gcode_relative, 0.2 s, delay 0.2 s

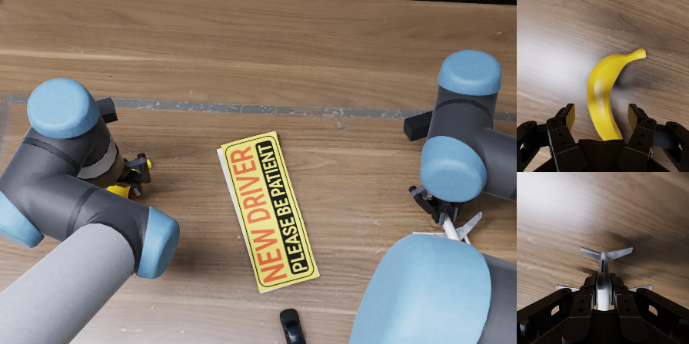R 375 -293 55, -32 -11 -94, 33 -95 0, 14. L 391 237 76, 0 0 -100, 29 -96 0, 62. Camera 37 2 1025, 38 1 -92, 1 -100 0

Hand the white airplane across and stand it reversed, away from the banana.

T1 G91 G1 X0.0 Y0.0 Z0.0 A0.0 B0.0 C0.0 S0.2
T2 G91 G1 X0.0 Y0.0 Z0.0 A0.0 B0.0 C0.0 S62.3
